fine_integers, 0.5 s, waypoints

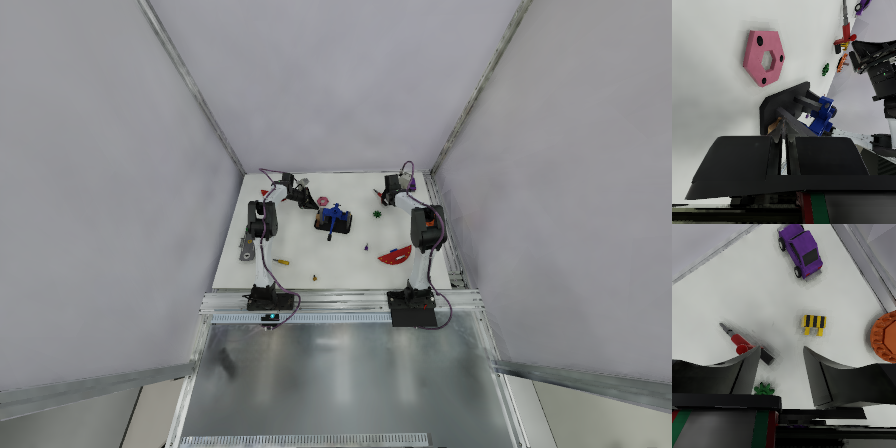R 507 -297 68, 63 -40 -67, -55 -83 -3, 67. L 472 118 55, 12 -80 -59, 1 -60 80, 0. Camera -146 2 970, 49 1 -87, -1 -100 -2
50737,-29685,6811,25722,-7938,11578,6718,47156,11840,5477,22089,774,1249,0

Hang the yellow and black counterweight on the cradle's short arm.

49484,-33384,6885,25672,-8368,11174,6730,47176,11837,5483,22088,781,1250,19
